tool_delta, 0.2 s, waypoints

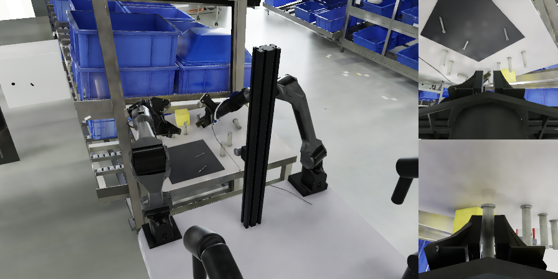R -42 827 1358, -68 66 33, -38 7 -92, 13. L -159 702 1070, 24 77 59, -93 1 37, 15. Camera 870, 0 56 83, 100 0 0

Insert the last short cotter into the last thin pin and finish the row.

R505515501491499502487 L500500501500500499501
